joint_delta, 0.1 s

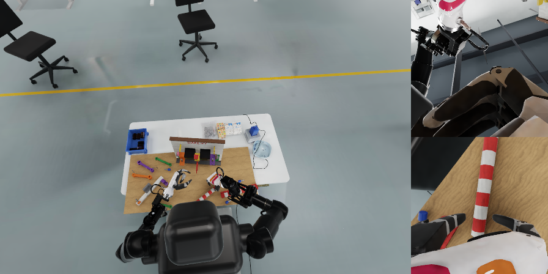R joints 33 -27 31 101 -111 35 -24, 309 -73 94, -30 13 -95, 71 69 -13, 35, tips -25 116 190, -27 171 196, -32 130 140, -50 131 137, -69 135 136. L joints 5 11 -54 -91 74 1 -31, 323 54 296, 5 -94 33, 95 15 28, 33, tips 25 120 190, 26 173 195, 33 132 138, 50 134 137, 68 137 134. Camera 8 -25 1314, 49 -1 -87, -2 -100 0

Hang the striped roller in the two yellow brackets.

R507534466448470489520506t500501500 L501499497499502498502506t500500500i500500500
